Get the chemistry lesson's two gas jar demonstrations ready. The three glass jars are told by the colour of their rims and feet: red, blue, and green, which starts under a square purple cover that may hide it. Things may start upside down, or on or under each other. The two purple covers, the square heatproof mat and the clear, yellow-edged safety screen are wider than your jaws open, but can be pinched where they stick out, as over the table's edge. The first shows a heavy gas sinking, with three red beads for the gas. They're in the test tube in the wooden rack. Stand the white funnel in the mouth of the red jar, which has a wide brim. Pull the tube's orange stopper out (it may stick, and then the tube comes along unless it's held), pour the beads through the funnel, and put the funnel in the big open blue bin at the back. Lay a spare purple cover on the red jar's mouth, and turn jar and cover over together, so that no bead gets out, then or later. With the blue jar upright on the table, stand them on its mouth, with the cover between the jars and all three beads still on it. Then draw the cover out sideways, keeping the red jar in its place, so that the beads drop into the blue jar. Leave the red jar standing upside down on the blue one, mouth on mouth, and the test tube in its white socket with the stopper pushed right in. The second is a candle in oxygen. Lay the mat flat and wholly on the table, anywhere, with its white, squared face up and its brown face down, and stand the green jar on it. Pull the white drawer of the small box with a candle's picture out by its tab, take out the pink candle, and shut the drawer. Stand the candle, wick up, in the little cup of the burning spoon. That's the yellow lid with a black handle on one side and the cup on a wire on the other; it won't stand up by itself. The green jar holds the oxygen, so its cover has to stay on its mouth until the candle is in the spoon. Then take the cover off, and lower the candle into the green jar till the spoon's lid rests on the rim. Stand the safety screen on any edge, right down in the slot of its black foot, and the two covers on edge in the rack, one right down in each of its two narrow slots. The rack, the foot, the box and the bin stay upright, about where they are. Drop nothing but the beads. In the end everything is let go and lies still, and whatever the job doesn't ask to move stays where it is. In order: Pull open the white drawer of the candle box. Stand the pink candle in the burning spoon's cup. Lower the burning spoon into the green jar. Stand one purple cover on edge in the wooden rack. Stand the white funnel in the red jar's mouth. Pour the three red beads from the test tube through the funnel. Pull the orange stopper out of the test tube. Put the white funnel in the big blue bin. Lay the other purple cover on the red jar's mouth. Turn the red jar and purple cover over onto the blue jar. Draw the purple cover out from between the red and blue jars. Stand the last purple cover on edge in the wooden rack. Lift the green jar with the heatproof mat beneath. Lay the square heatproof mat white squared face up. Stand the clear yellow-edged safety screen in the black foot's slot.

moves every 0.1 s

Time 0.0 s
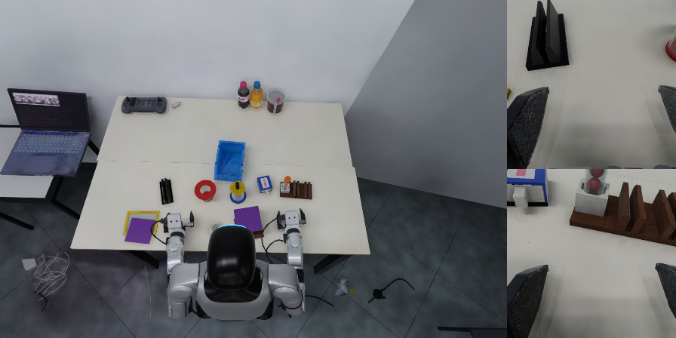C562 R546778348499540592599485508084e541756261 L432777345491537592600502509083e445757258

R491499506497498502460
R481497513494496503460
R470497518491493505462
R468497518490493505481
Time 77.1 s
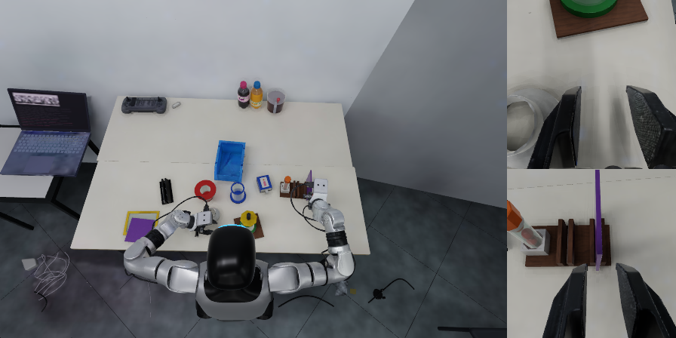C562 R566753357504571570600501493022e571722284 L470777327575566501503499400028e414729290

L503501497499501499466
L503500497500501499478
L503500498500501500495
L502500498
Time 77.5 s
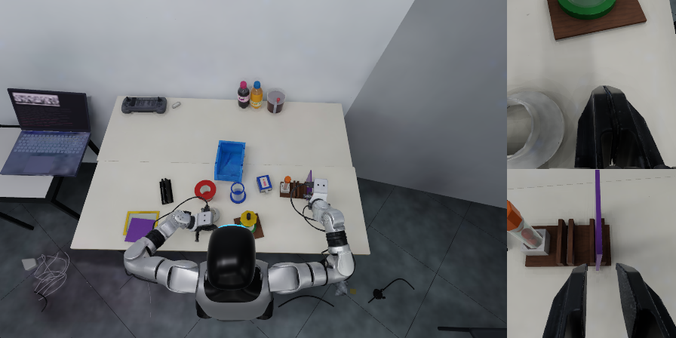C562 R566753357504571570600501493022e571722284 L470777327575566501502499400000e414729290

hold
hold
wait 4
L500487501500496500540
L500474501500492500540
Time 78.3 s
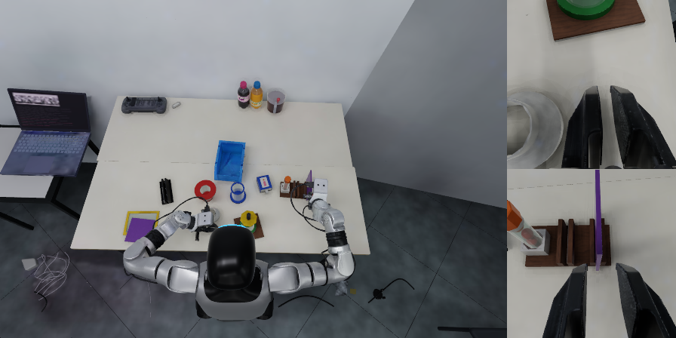C562 R566753357504571570600501493022e571722284 L470775327575566502504499400019e414727289

L497470503500486499540
L496474505500483498537
L492485508500480498524
L489491511500479499511
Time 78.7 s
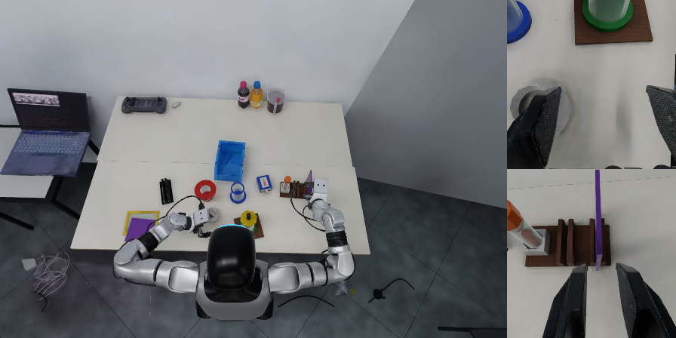C562 R566753357504571570600501493022e571722284 L468768328573566517524499403065e411720285

L488495512500478499500
L487496512500478499500
L487497511501478499500
L486497511501478500500
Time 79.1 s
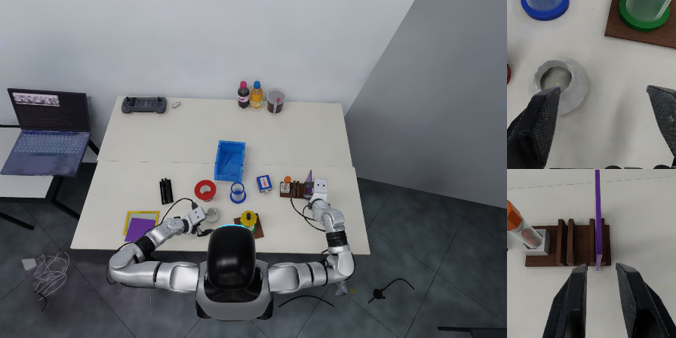C562 R566753357504571570600501493022e571722284 L464768331566566536548499413066e410717282

L491497509501486500500
L493496508501487499500
L492498507500487500500
L491498506500486500500
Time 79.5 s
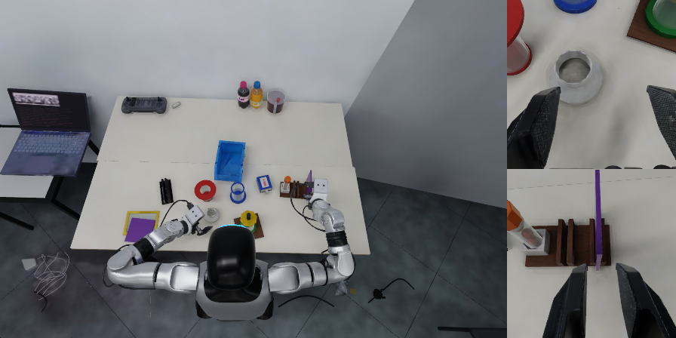C562 R566753357504571570600501493022e571722284 L461768333559566546562499422066e409715281

L493498505500491500500
L493500505500491500500
L492499506501490500500
L492499505500489500500
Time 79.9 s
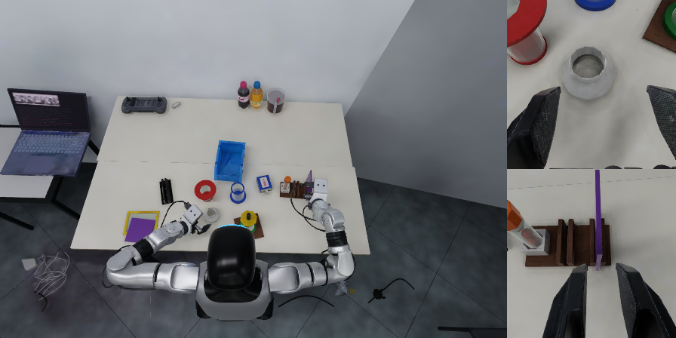C562 R566753357504571570600501493022e571722284 L459768335553566553571499429066e409715280

L494498504500489500500
L496498504500489500500e500504496
L497499502500493500500e500504497
L498499502501497500500
